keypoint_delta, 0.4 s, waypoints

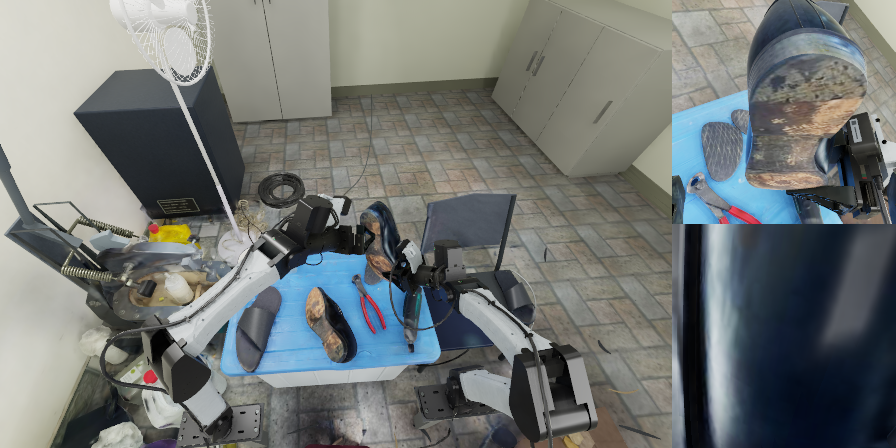R 146 726 441, -73 48 48, 59 9 80, 44. L 38 572 451, 66 53 53, 75 -46 -47, 98. Camera 1090, -1 76 65, 100 2 0

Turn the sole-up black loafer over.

R501501500527503539476495469
